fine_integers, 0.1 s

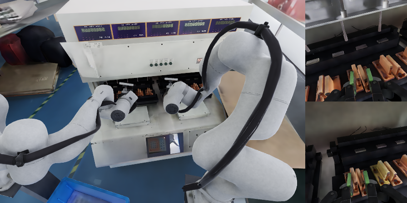R 641 -233 71, 93 11 -36, 15 -99 7, 25. L 543 37 67, 92 13 -36, 14 -99 -1, 26. Camera -229 -271 772, 71 13 -70, 18 -98 0
64085,-23277,7063,-25514,-2446,-17655,2526,54343,3689,6664,-25222,-1720,-17203,2611

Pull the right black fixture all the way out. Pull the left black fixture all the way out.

64085,-23277,7063,-25513,-2446,-17657,0,54343,3689,6664,-25222,-1721,-17211,0
